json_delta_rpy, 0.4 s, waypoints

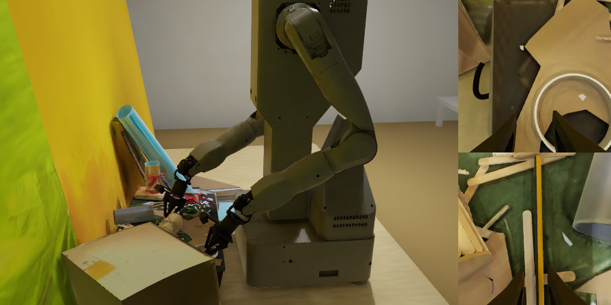R 482 -12 31, 42 36 -83, 52 -85 -10, 21. L 335 295 47, 63 0 -78, 0 -100 0, 33. Base. Camera 419 1847 979, -9 -93 -34, -99 10 0

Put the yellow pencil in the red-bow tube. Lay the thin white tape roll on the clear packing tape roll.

{"right": {"position": {"x": 2.2, "y": 1.8, "z": -4.0}, "rotation": {"roll": 0.0, "pitch": 0.3, "yaw": 0.4}}, "left": {"position": {"x": -4.2, "y": -1.6, "z": -10.0}, "rotation": {"roll": 0.0, "pitch": 1.1, "yaw": -0.1}, "grip": 0.37}, "base": {"forward": 0.0, "left": 0.0, "turn_left": -0.1}}
